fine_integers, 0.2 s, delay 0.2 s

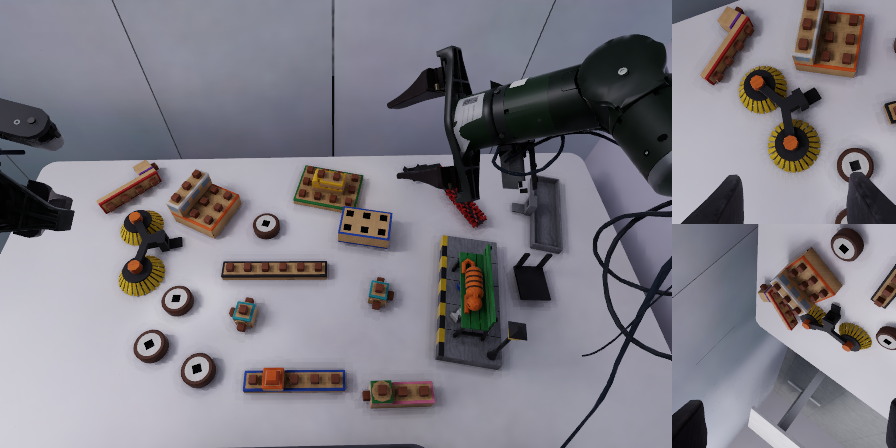R 367 -124 336, 36 69 -62, -79 -13 -60, 78. L 293 295 323, 58 -4 -81, -24 -96 -12, 46. Camera 2 -33 704, 55 -1 -83, -2 -100 0
36696,-12355,33588,-18697,12446,1193,7764,29330,29524,32257,-29222,4171,-9482,4634

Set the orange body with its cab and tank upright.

39571,-10375,29577,-17548,14205,3239,7796,36182,28239,29303,-29764,5091,-8180,4582
